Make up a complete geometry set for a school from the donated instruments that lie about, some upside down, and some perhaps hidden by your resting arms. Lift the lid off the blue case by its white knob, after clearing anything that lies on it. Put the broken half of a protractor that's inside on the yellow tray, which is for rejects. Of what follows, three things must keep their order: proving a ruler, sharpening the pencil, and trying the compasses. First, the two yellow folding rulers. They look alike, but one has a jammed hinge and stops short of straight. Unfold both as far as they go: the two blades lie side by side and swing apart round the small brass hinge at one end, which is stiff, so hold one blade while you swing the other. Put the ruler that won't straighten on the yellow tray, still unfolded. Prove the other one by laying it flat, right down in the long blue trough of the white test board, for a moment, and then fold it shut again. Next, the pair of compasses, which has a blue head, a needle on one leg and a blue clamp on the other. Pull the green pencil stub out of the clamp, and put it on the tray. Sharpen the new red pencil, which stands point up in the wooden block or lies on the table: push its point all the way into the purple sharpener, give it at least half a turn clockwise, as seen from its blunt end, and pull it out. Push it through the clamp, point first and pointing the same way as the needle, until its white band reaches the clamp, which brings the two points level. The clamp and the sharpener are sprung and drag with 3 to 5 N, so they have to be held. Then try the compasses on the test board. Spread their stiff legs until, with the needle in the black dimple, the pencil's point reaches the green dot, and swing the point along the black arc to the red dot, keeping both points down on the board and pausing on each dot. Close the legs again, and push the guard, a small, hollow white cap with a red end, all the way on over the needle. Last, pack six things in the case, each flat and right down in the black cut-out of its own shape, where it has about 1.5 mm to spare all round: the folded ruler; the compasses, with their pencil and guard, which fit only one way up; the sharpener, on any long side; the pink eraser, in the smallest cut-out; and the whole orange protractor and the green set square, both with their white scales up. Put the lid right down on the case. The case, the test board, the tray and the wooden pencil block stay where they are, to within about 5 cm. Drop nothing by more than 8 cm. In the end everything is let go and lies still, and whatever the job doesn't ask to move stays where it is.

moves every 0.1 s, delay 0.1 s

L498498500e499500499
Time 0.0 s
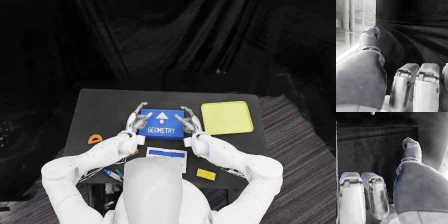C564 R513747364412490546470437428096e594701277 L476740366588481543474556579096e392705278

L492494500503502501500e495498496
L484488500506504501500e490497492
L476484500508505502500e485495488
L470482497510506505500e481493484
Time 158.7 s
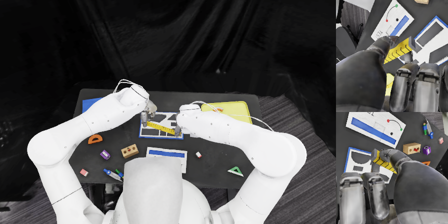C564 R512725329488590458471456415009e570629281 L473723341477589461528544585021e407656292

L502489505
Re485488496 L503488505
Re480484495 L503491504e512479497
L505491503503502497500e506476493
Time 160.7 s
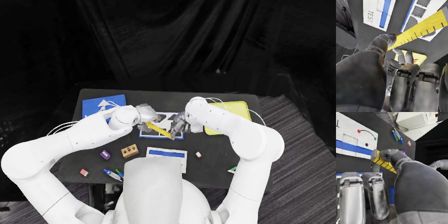C564 R504739329457556429491420441009e566645293 L481724339508600502555494583034e391655282

R494503501496501505493 L502503498504502496500
R495503501496501504493 L501503499503501497500
R495502501497501504493 L501503498502501497500
R496502502498501504493 L501502499503502497500
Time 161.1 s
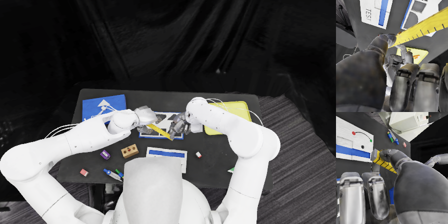C564 R503741329453549427495415447009e566649295 L482725338514599507557486581034e389657281

R496501502498500504493 L501502499502501498500
R496500501498500503493 L501502498502501499500
R496500501498500503493 L501501499502501498500
R495500501498501503493 L501501499502501498500
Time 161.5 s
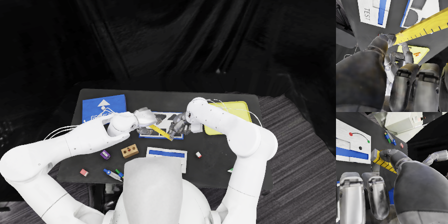C564 R502742329450544425499413451009e566653296 L482726338517598510558482579034e388659280

R495501501498501503493 L501502498502501498500
R496500502499500503493 L501502499502501498500
R496500501499500503493 L501502500502501498500
R495500501498500503493 L501502499502501498500
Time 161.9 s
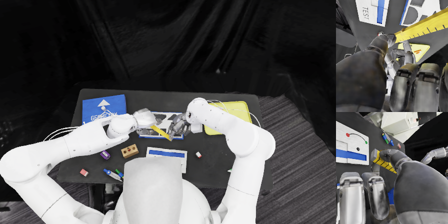C564 R502743329448539424502411453009e566656297 L482727337520597513559478577034e387660279

R495500502498501503493 L501502498502501498500
R495500501498501503493 L501501499502501498500
R495500501498500503493 L501501499502501498500
R495500502499500503493 L501502499
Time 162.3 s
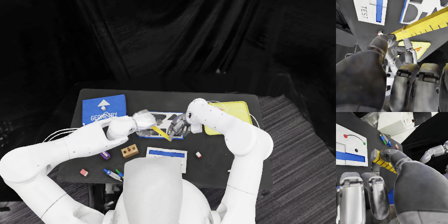C564 R501745329447534423504410457009e565658298 L483727337523596516560473576034e386661279

R496499501
R497498501
R497497502
R497497501
R497497501
R497497502
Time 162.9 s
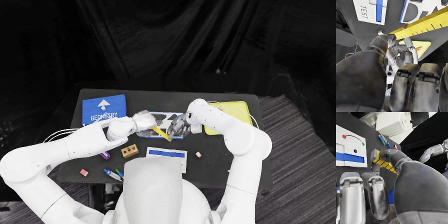C564 R501745329446533422506409458009e565660298 L483728337523596516560473575034e386661279

R498498501
R498499501
hold
hold
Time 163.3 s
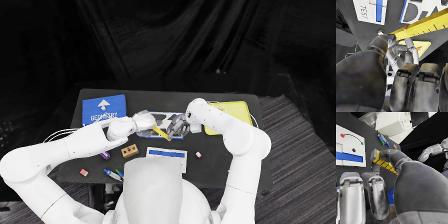C564 R500744330446533423506410458009e564659299 L483728337523596516560473575034e386661279

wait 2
L500504501500500500494
L501507501500500500494
L502508501
L502507501500500501500
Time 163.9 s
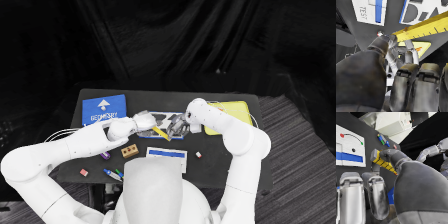C564 R500744330446533423506410458009e564659299 L483730337523596516560473575030e387662279

L501506501
L500504501
L501504501
L501505501500499501500
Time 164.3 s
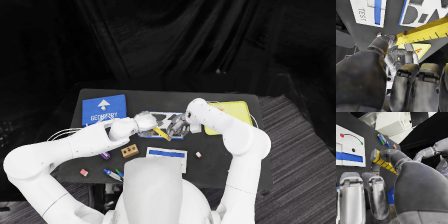C564 R500744330446533423506410458009e564659299 L484732338523596516560473575030e388662281

L501505501
L501504500
L501503500
L501503501
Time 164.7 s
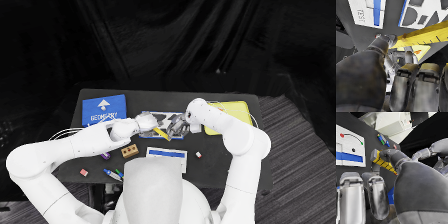C564 R500744330446533423506410458009e564659299 L484734338522596516560474576030e389663282

L500503501
L500503501499500501500
L501503501
L501503500
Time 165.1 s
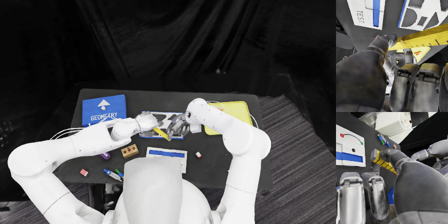C564 R500744330446533423506410458009e564659299 L484735338521596516560474576030e389663282

L501503500
L501503500500500500493
L501503500500500500493
L501503500
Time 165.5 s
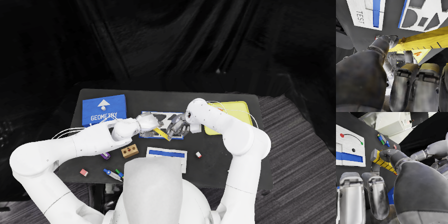C564 R500744330446533423506410458009e564659299 L485737338521597516560475576024e390664283

L502503500
L501502500
L500500500500500500488
L500500500500500500488
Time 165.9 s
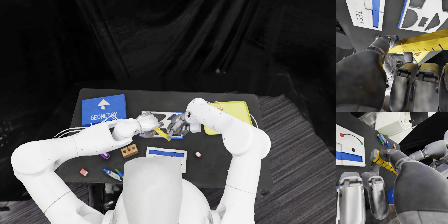C564 R500744330446533423506410457008e564659299 L485738338521597516560475576020e390664284

L500500500500500500494
L500500500500500500494
L500500500500500500495
L500500500500500500504
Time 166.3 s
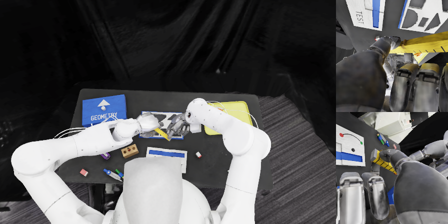C564 R500744330446533423506410457009e564659299 L485738338521597516560475576018e390664284

hold
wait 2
R501500499500500500516
R501500499500500500516
R500500500500500500511
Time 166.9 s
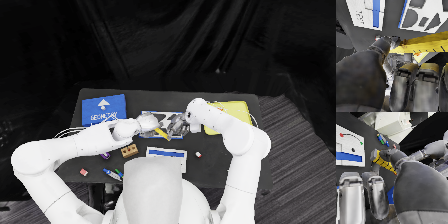C564 R500744329446533422506410458014e564659299 L485738338521597516560475576017e390664284

hold
hold
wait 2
R503498505
R507496510
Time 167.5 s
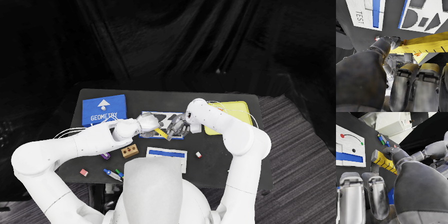C564 R500744330446533423506410457020e564659299 L485738338521597516560475576017e390664284

R508496510
R506497508
R507501508501502501500
R508504508503504502500
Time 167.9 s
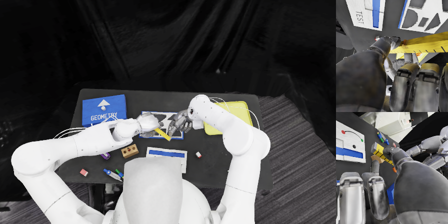C564 R503743334445533423506410457020e565660299 L485738338521597516560475576017e390664284

R509506509504505503500
R508505507503504503500
R506508504503505503500
R504512502504507504500
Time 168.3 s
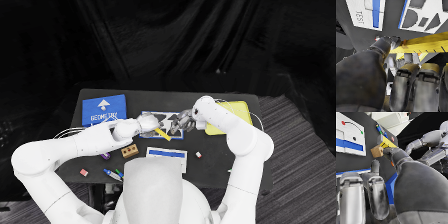C564 R506745338438534429507412452020e568662298 L485738338521597516560475576017e390664284

R505513501505508504500
R504509501504506503500
R504510502504505503500
R504512502504506504500
